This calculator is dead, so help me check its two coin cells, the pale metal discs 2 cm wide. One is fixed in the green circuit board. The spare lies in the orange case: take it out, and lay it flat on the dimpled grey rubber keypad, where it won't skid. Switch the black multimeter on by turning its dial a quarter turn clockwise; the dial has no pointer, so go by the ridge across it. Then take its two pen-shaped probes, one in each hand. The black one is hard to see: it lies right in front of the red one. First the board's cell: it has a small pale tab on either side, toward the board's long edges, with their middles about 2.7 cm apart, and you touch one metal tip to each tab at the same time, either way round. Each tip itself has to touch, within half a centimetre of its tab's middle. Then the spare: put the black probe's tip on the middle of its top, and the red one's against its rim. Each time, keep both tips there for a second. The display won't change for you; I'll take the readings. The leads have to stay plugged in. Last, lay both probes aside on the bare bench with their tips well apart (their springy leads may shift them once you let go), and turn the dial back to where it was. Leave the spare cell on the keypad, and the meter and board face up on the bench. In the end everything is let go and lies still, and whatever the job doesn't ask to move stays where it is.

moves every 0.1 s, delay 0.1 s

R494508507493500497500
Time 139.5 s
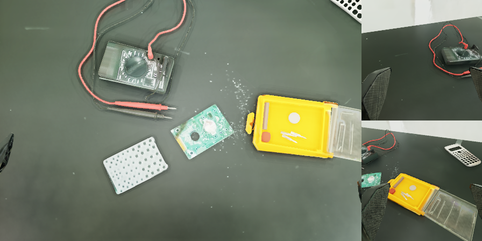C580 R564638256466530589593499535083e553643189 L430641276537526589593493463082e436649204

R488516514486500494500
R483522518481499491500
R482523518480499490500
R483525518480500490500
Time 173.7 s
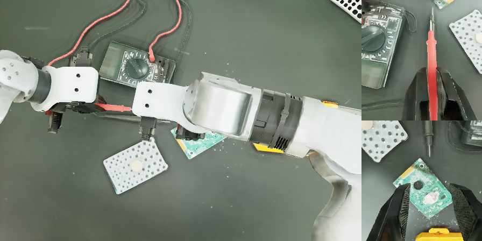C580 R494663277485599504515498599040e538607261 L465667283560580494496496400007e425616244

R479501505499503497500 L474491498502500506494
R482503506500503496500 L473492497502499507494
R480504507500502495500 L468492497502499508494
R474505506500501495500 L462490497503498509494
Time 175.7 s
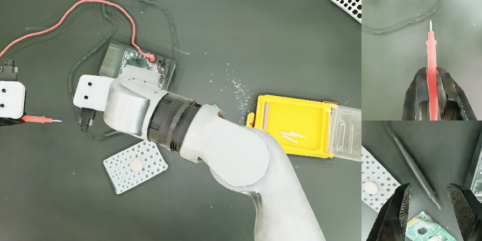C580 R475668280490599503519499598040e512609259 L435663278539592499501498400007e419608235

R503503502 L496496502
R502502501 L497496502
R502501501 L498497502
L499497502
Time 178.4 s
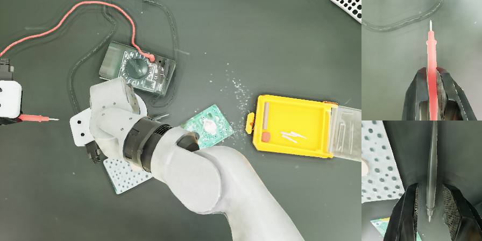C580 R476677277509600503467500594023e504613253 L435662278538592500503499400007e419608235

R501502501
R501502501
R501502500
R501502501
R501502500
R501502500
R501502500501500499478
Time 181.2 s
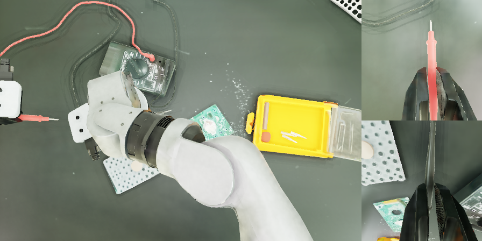C580 R478669278509599506467497595007e508607256 L435662278538592500503499400007e419608235

R502485498496513516495
R500486500496515518495
R501487499496515519495
R501487500496515520495
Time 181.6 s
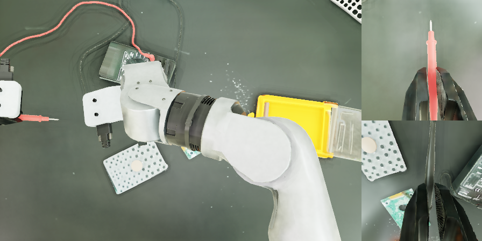C580 R482665279493600503484496599007e520603261 L435662278538592500503499400007e419608235

R502486500497515520495
R502486500497515520495
R502485500497514520495e539515498
R503485500497514521495e539517495
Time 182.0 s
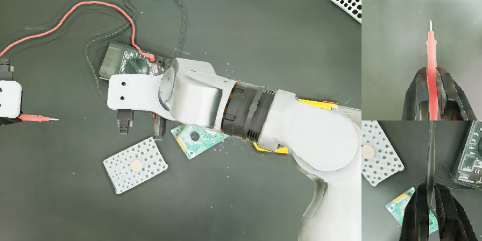C580 R486663281473596503506498600007e534606262 L435662278538592500503499400007e419608235

R504483502498514521495 Le501495503
R506481504499515521495 Le501495503
R504481503499514522495 L500502498
R502482502500512520495 L515505498
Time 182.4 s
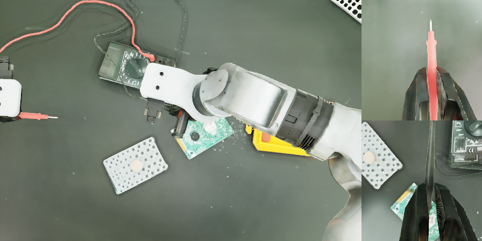C580 R492661281456589507526505597007e548612258 L434661279537593500502500400007e419606235

R501482503500511518495 L530502502
R500483503501509517495 L540502502
R502484503500510517495 L541501503
R503484503501510517494 L542502503
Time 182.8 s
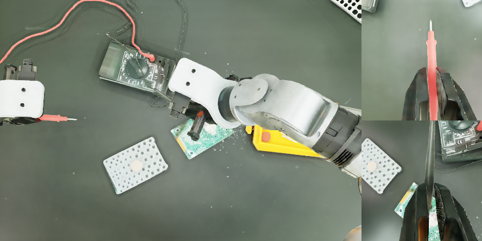C580 R496660282443581514539511592007e557615253 L443663279538593500502499400007e420606236

R503484503501509516494 L543502502
R504483504501509516494 L542502502
R504484505501510516494 L542502502
R505484505501510516494 L541502503
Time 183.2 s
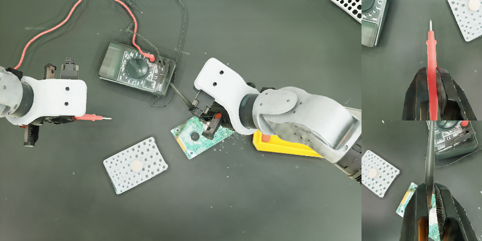C580 R501659282434572521548519586007e564618246 L458664279538592500503499400007e422607240

R504484505501510516494 L541502503
R505485505501511516494e511510480 L541501504
R505485504501510516494e510510481 L541500504
R506484506502510516494 L540499504
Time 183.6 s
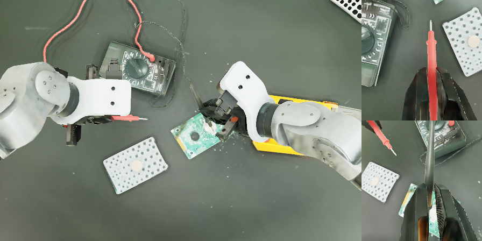C580 R505659282428563529556529578007e568621239 L472665279538592499503498400007e427609247

R507483507503510515494 L540499504e524511522
R506485506502510515494 L537499504e525511520
R502486505502507511494 L524498505
R503488504502506510494 L516501507503500502494
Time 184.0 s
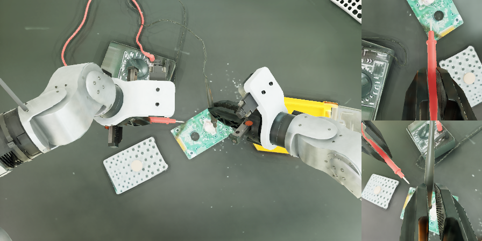C580 R508658282424553538561537570007e571623233 L486666278539592497502495400007e435613254

R505491503502506509494 L515503507503500502494
R506493502502506509494 L518504506503501502494
R504491503502505508494 L514503506503501502494
R501494504502503505494 L509504505503501502494
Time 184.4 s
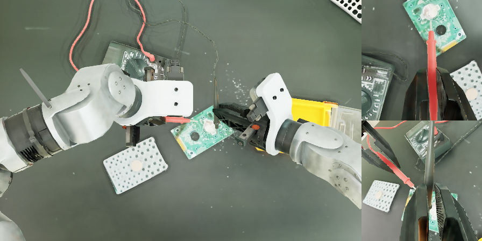C580 R510659282423547543562542566007e572625230 L492668278539592497503495400007e439615256

R499497504502501504494 L506504505503501502494
R497499503502501503494 L504505504503502502494
R496500501 L503506504503502502494
R496502500 L502506503503502502494
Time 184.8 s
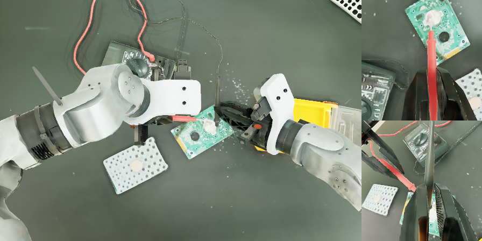C580 R510660283422545545562543565007e571626229 L494669279539592497504495400007e441616257

R496502501 L503506503503502502494
R497502501 L503505503503502502494
R498499500 L502503503503502502494
R498497500 L501501502503502502494
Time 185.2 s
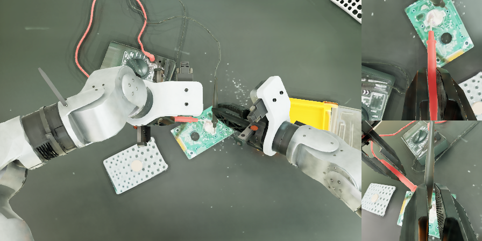C580 R510662283423545545563543565007e571627229 L495671279539592498504496400007e442618257

R498495500 L501500502503502502494
R498495500 L501500502502503502494
R498495500 L501499501502503502494
R498495500 L501500502502503502494
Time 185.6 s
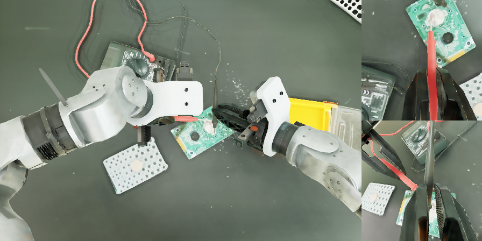C580 R510662283423545545563543565007e571628229 L495672280538592498504496400007e442618257

R498495501 L501498502503502501494
R498495501 L501498502
R499496501 L501498501
R499497501 L500499502
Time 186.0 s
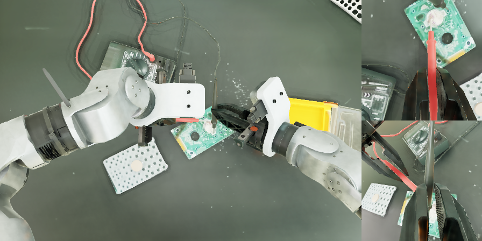C580 R509662282422544545562543566007e571628229 L495672279538593499502498400007e443618257

hold
hold
hold
R501503501 L499503501
R502506501 L499505502
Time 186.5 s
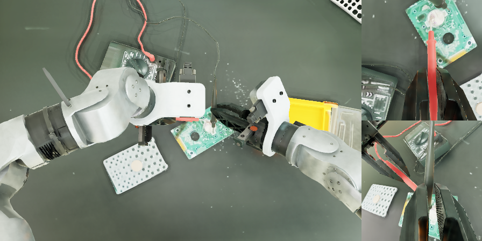C580 R509661283422543545562543566007e571628229 L495672280537593499502498400007e443617257

R503508502 L499506502
R503509501 L499507501
R503509499 L500507499
R502509498 L500507499
